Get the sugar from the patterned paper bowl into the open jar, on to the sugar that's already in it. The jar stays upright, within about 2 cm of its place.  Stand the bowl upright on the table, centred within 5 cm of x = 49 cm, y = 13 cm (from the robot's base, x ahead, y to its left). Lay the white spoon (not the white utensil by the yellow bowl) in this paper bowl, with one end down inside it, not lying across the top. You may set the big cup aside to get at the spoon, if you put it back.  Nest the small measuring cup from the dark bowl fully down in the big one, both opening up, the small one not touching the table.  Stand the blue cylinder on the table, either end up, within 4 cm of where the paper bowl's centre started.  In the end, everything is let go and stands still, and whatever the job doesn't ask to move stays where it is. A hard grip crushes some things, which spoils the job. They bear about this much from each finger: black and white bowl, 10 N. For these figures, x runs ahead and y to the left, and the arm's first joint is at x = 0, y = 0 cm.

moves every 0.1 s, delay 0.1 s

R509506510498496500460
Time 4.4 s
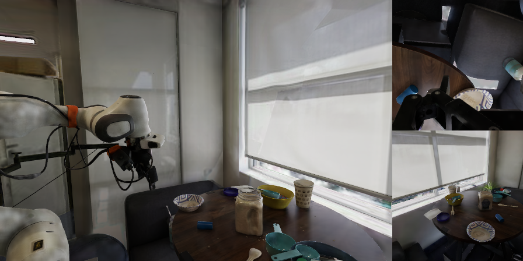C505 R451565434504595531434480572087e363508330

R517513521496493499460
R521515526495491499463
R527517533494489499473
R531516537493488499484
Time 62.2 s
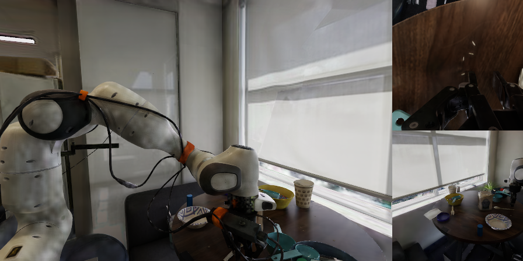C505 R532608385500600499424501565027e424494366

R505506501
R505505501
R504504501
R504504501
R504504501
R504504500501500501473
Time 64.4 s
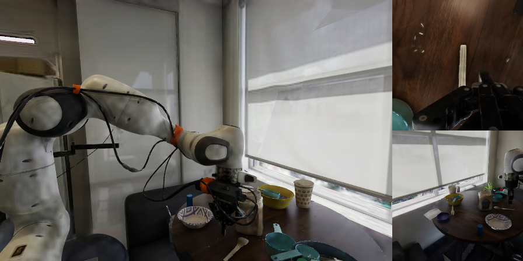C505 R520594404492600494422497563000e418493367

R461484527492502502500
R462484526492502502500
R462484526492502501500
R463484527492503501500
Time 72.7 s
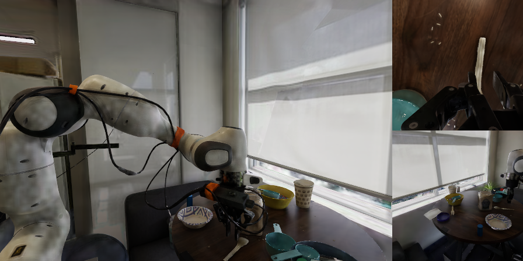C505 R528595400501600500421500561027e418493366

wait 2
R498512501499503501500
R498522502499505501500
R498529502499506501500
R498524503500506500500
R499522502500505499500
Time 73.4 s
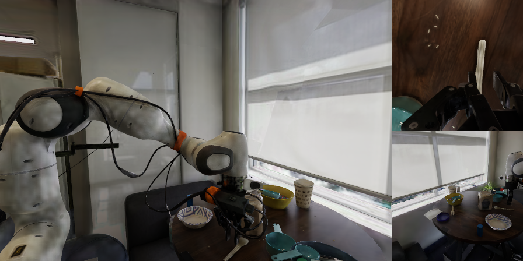C505 R527599400498600499422499563027e420493367

R498519502500504498500
R498517501500503497500
R497514501500502497500
R497513501500502498500
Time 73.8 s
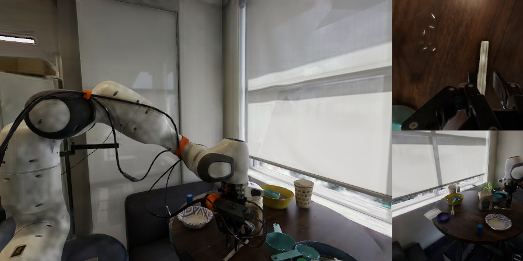C505 R528605400498600499423499564027e423494368

R497512501500502498500
R498512501500502498500
R498512501501502498500
R498511500501502498500
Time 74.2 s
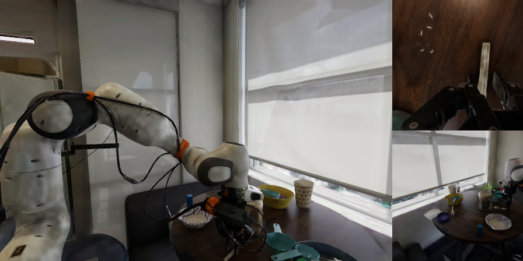C505 R528608400498600499423499564027e424494368

R498508500500502498500
R498505500500502498500
R498503500500502498500
R498503500500502497500
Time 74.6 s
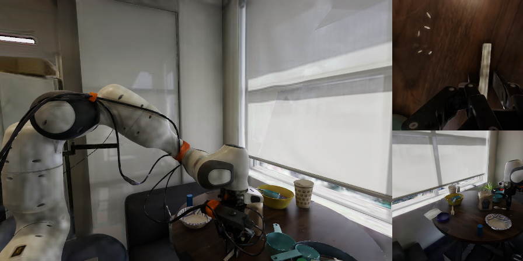C505 R527609400497600499423499564027e425494368

R498502500500502497500
R497502499
R496500499500501499473
R496500498500501499473
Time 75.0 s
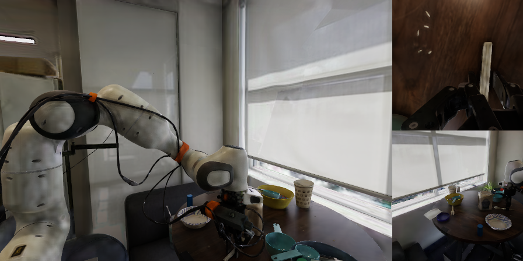C505 R528610400499600500424500565026e424494368

R496500498500500500476
R497501499499500500486
R498501499499500500488
R499501499499500500488
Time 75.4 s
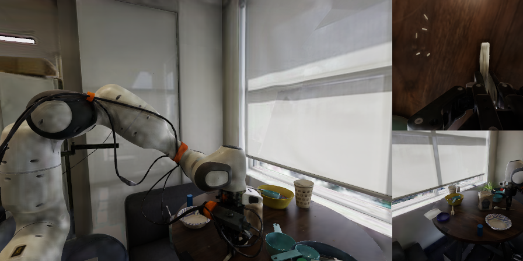C505 R527610400500600500424500565012e423494368

R500501499499500500488
hold
hold
hold
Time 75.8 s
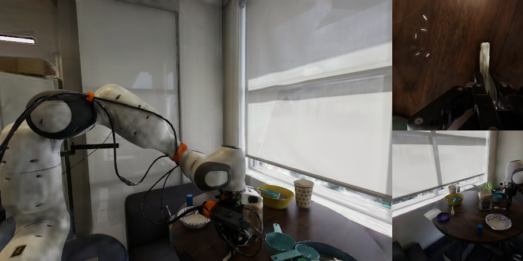C505 R527610400500600500424500565012e423494368

hold
R501485499
R501470499
R501448499
R502429500
R489427505499500502490
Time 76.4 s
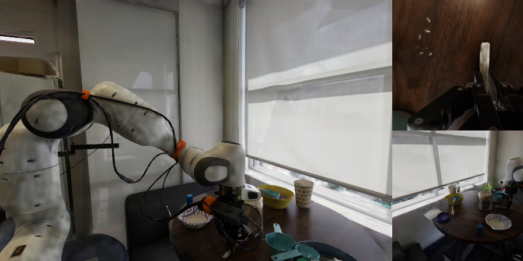C505 R527604400500600499424501565012e420493367

R475434510497500504490
R463456515496499505490
R457474518495499505490
R454486519495499505490
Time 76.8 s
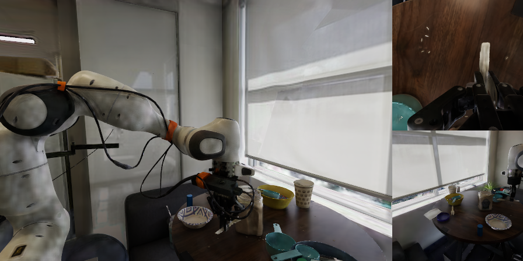C505 R520587401497600496424500565012e412492364

R454493521495500505490
R454495523495500505490
R455494525495500505490
R460493530495500505490
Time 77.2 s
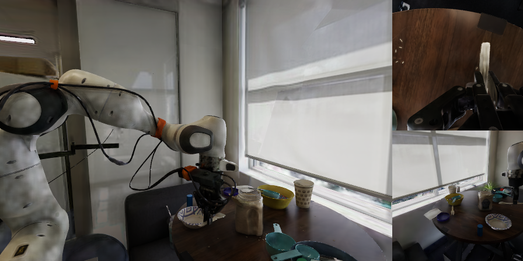C505 R506587408492599490424500565012e407491364

R464492534496500504490
R468492538496500504490
R472493542496500505490
R476494545496500506490
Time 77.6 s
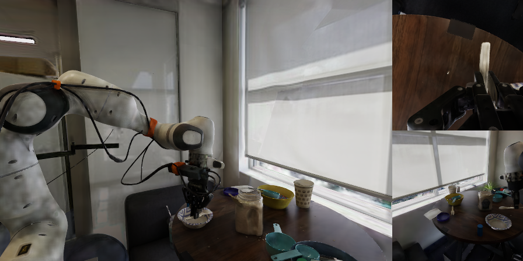C505 R495587417489598485424502565012e405491365

R480494549496500507490
R486505547496500507490
R490514542497500508490
R493518535498501508490
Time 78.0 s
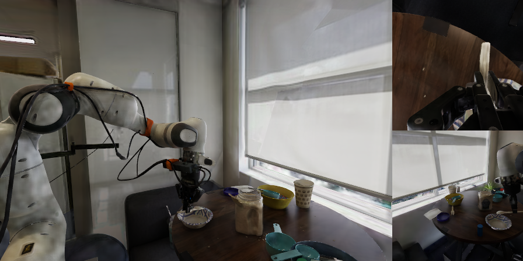C505 R488588428487597479424504565012e408491368

R497519526499501507490
R501516520500501506490
R503512517501501504490
R504509517502501503490
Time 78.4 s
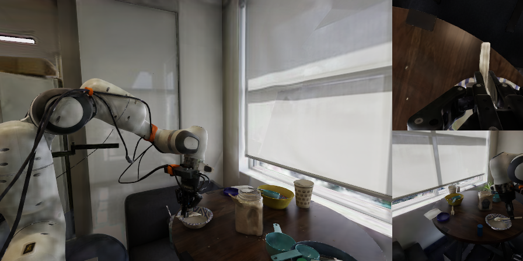C505 R486596432482595475424503565012e414492373

R504504516502501502490
R504503516
R505502516
R505503516
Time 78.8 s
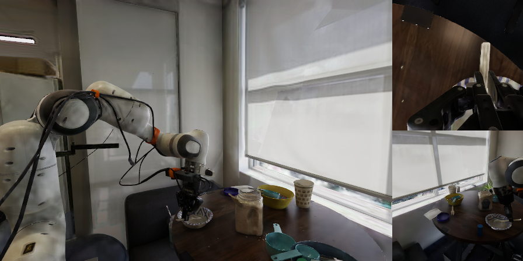C505 R487599432481595475424502565012e416493374

R505504516
R504504515
R504502514
R503499514
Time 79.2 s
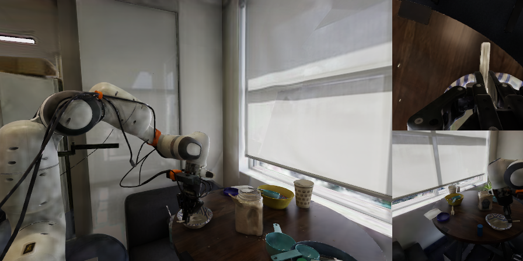C505 R487601433481595475424502565012e417493375

R503499514
R503499514
R503499513
R503499513
R503498512
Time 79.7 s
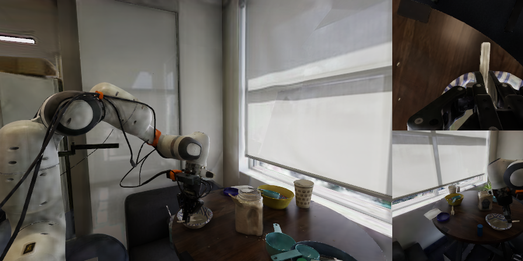C505 R488601434481595475424502565012e418493375

R502498509
R501498505
R500498501
R499498498
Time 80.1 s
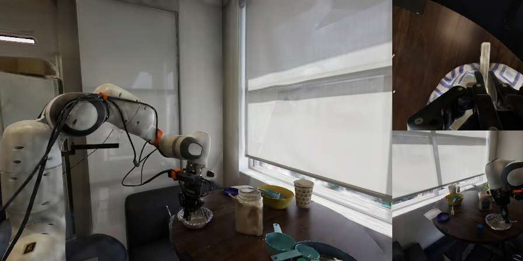C505 R488601437481595477424501565012e419494376

R499498497
R498498497
R498498498
R497498498
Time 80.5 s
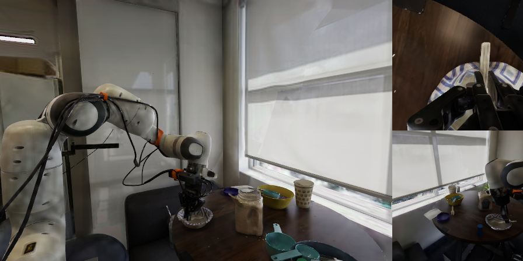C505 R489601437480595477425500566012e420494377

R498498498
R498498498
R499498498
R499498499
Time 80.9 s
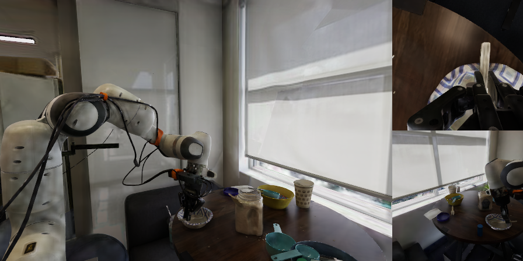C505 R488601437480595477424500566012e419494377

hold
hold
hold
hold
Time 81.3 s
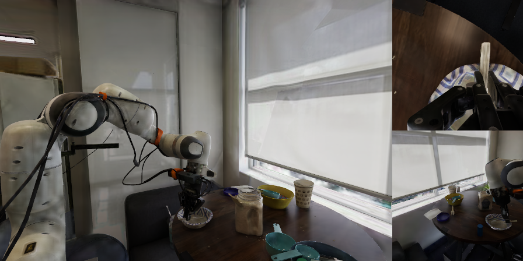C505 R488600437480595477424500566012e419494376

hold
hold
R499501499500499500514
R499501499500499500514
R499501499500499500514
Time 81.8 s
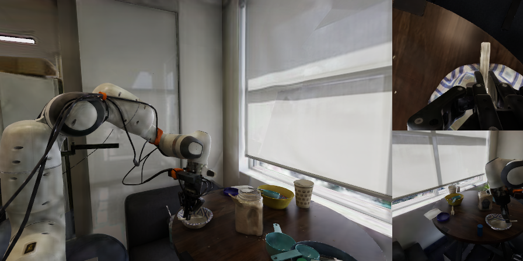C505 R488600437480595477424500565016e419494376

R500501499500500500505
R503486498501501500500
R507471498501502499500
R518468489502505498516
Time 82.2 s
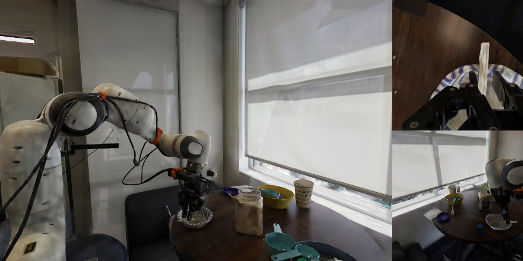C505 R488599436480595477424500565026e419494376

R528471481503508496516
R535479473503509496513
R527489478502507498500
R529494477501507498500
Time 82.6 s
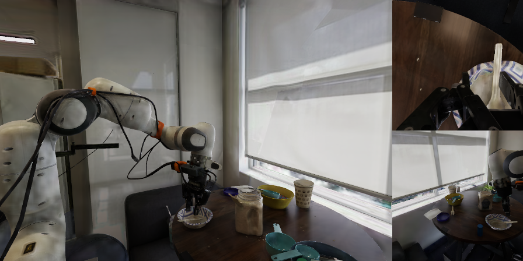C505 R495591431482596480429501570042e417493373

R531496477501508497500
R537495473502509496500
R531496480502506496500
R534496478502506495500
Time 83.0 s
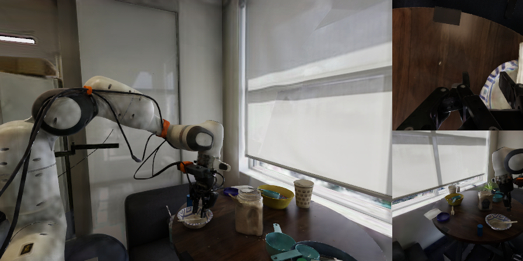C505 R502590423482597483435501576042e417493371

R536496477502507495500
R541495473502508494500
R534496479501506495500
R536497477501506495500
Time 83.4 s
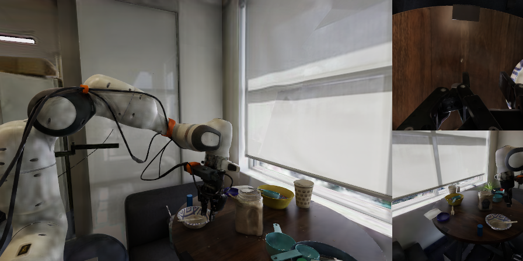C505 R509588416484598487441501581042e418493370

R539498476501507495500
R544498472502508494500
R537500478501506495500
R539500477501506496500
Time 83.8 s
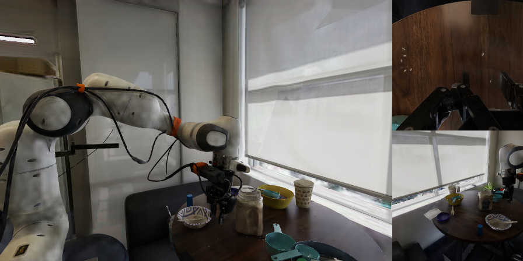C505 R517586408486599490447501585042e419493369

R541500477501507496500
R546499474501508495500
R538501480501506496500
R539501478501507496500
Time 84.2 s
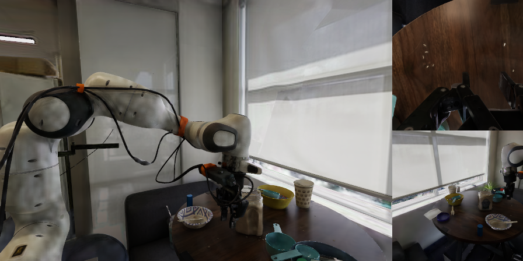C505 R525585400489599492454502589042e422494368

R541501477502507496500
R546499473502509495500
R538500480502507496500
R539501478502507496500
